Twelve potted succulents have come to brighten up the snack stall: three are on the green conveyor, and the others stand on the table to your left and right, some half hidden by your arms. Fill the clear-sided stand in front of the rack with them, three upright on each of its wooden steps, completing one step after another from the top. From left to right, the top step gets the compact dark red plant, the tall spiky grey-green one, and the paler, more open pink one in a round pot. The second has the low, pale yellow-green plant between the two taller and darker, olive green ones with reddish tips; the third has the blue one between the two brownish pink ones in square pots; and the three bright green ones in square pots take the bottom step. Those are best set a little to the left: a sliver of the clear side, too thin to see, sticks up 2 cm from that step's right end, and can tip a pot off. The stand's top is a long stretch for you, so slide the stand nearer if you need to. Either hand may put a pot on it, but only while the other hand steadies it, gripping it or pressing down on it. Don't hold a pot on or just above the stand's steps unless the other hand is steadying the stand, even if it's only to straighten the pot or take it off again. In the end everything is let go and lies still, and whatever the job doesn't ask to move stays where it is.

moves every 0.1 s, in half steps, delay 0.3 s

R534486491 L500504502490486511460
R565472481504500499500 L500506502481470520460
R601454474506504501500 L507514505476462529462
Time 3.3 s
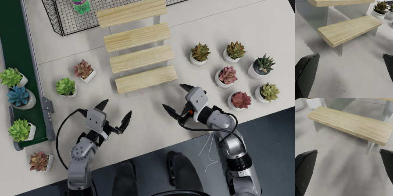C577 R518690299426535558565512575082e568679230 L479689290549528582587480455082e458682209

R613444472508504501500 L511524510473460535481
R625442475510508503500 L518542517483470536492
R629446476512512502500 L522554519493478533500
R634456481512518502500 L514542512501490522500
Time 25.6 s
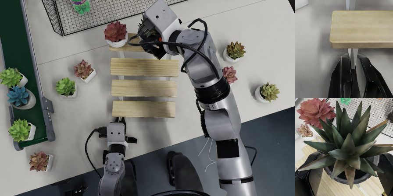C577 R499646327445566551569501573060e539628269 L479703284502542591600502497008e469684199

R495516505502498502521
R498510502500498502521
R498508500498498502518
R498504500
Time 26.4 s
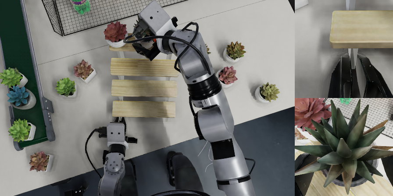C577 R497652330444566551568502573079e536629269 L479703284502542591600502497008e469684199

R528468474
R541454465500496500500
R542454459500492500500
R564486465502476500500
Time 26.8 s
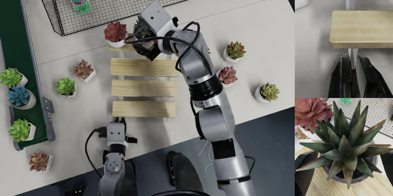C577 R499649329444565551569502573079e539630269 L479703284502542591600502497008e469684199

R579516467502462502500
R597544473505470505500
R597554471507480509500
R601558474508498513500
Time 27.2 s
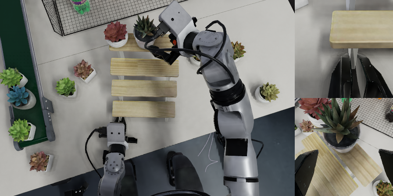C577 R510645324440565548564502577079e549632269 L479703284502542591600502497008e469684199

R606548479514508516500
R606546481516518516500
R611544485518524515500
R609548483516528512500
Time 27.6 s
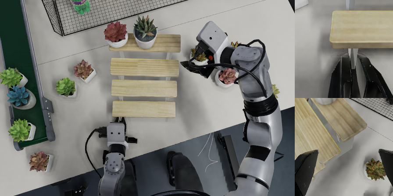C577 R530659319436563543558504581079e568645263 L479703284502542591600502497008e469684199

R609554483517528510500
R604560478515530508500
R598566476515530506500
R582558477514526504500
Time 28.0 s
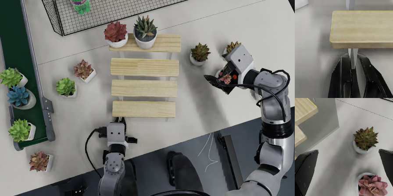C577 R549673314439558554569504572079e579658249 L479703284502542591600502497008e469684199

R571550482512522502500
R548526493508516499500
R529510498504510499500
R518498501
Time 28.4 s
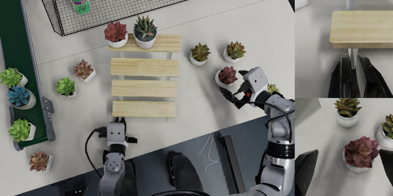C577 R564688309447552567580504560079e581666236 L479703284502542591600502497008e469684199

R514498498
R514498498
R514500498
R510500497
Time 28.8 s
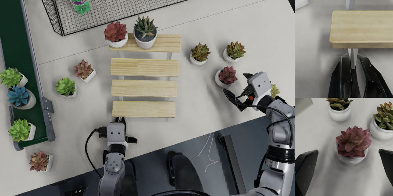C577 R566689309449551569581503558079e581668234 L479703284502542591600502497008e469684199

R506500499
R504500499
hold
hold
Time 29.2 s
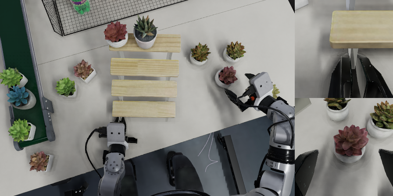C577 R567689309450551570582502557079e581668233 L479703284502542591600502497008e469684199

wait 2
R490522517
R479544531502500500500
R470564542
R468574540
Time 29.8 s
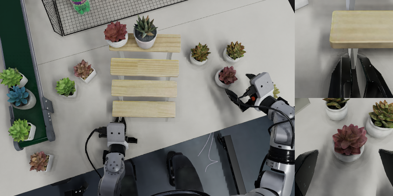C577 R568689309450551570582502557079e581668234 L479703284502542591600502497008e469684199

R473564533
R479554523498500500500
R484532512498500500460
R487516504500498500460
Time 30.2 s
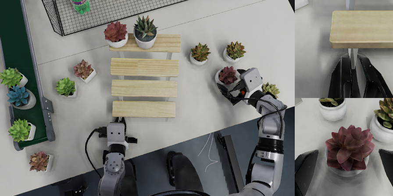C577 R563699317451550571583502556079e576670239 L479703284502542591600502497008e469684199

R490504503500496500460
R490504501500496500460
R490504501500498500460
R490502501500498500460
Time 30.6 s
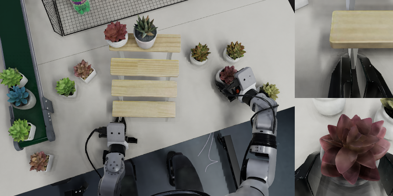C577 R563703318451550572583502555061e574671242 L479703284502542591600502497008e469684199

R490502499
R494504499
R496502499
hold
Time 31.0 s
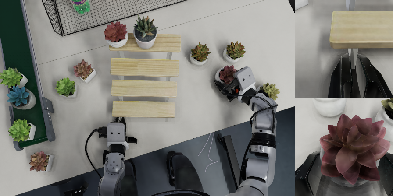C577 R562703318451550572583501555061e573671242 L479703284502542591600502497008e469684199

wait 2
R494474501498496500490
R487446504498494500490
R468404512500484500490
R452374524506476501490
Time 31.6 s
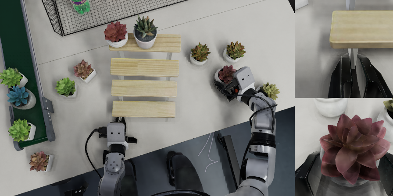C577 R562703318451550571583502556061e573671242 L479703284502542591600502497008e469684199

R438370524504472503490
R435380519502476502490
R429386518500482502490
R425388518500488500490
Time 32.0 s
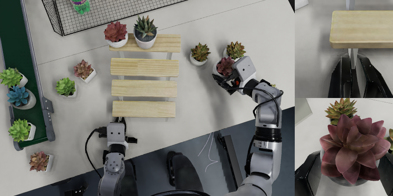C577 R555688321444551565576502564061e575666247 L479703284502542591600502497008e469684199

R417396517
R415404514
R407420513
R405434513
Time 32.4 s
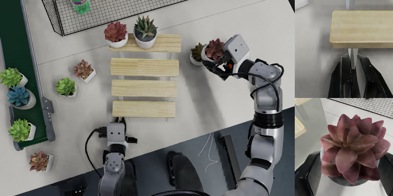C577 R540665325436551558568502573061e571655258 L479703284502542591600502497008e469684199

R420454511
R440466512
R470480510
R489486509
